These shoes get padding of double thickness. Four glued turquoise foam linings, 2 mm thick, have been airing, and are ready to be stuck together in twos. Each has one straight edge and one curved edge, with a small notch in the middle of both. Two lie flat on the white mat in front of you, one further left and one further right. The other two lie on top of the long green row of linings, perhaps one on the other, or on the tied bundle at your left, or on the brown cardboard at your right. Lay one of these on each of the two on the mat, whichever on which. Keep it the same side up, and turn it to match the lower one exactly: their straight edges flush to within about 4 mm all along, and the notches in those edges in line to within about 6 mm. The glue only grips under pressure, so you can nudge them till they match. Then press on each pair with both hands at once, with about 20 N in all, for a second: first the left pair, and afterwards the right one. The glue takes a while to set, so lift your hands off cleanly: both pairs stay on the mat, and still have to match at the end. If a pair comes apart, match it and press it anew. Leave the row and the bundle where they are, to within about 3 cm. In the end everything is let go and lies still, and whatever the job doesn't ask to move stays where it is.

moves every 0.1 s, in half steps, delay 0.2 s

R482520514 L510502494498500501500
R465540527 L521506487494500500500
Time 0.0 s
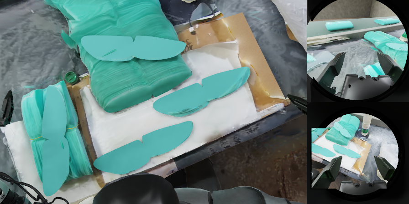C583 R570659282441560554569502572082e584646217 L407682279506528596600496495082e435683205

R451554533 L528504484494500500500
R442556532 L528500484494498500500
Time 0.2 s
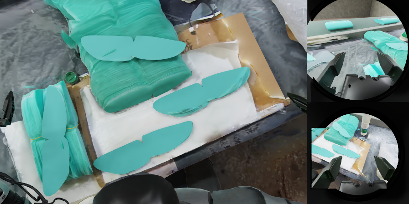C583 R568662285442560555569501572082e584648218 L409683278506530595600496495082e435684204

R437556532 L528502484494498500500
R435554530 L527502483492500501500
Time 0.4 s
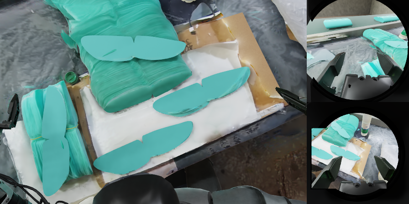C583 R564666287442560555570501572082e584650220 L411684277506532595600496495082e436684203

R432550529 L529504482492500501500
R429546528495496498500 L529504482492500501500
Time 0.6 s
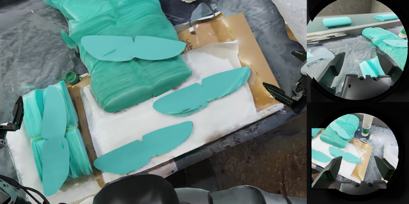C583 R559670290442559556570501572082e584652222 L414684275506534594600497495082e436685202

R429544526495494498500 L527504483492498501500
R427542523494484491500 L529506480492498501500
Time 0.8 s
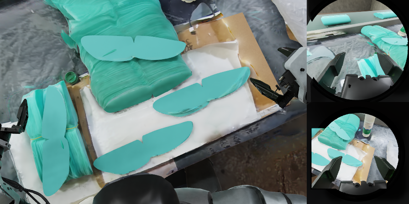C583 R552674294441560555569501572082e583653226 L417685274505538593600497495082e437686200

R425542522491476484500 L532508478489498500500
R439532516491476484500e490460551 L527506483491498499500
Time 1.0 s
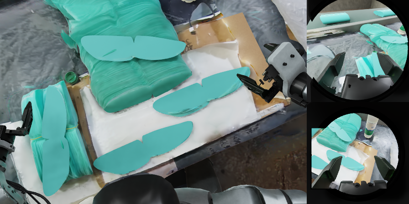C583 R548677296441561553568501574082e583652229 L419685272505539592600497496082e437686200

R444532516490478485500 L527506483489498500500
R438532516490476487500 L529512480489498500500
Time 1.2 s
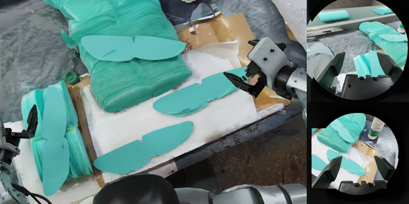C583 R540680298440566545559498581082e581649235 L422686271504543590600498496082e438686199

R440526517493478488500 L527512481489498500500
R446540511488480486500 L527512481489498500500
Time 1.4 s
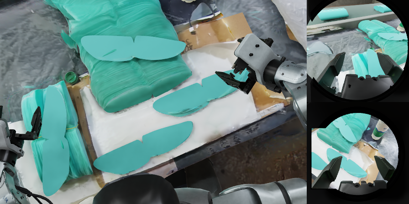C583 R535680300439568541554496584082e580646240 L424686269504545589600498497082e438687199

R444546510486480480500 L527510481487498501500
R448544510487480477500 L525510481487500501500
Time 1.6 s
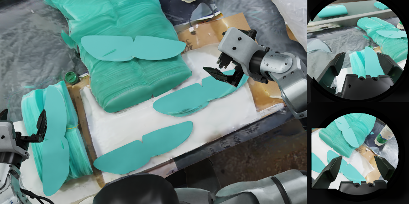C583 R527682302437570535546496589082e576646247 L427687267504548587600498497082e439687199

R452546509485480474500 L524510484487498501500
R448536515488480477500 L524512484487498501500
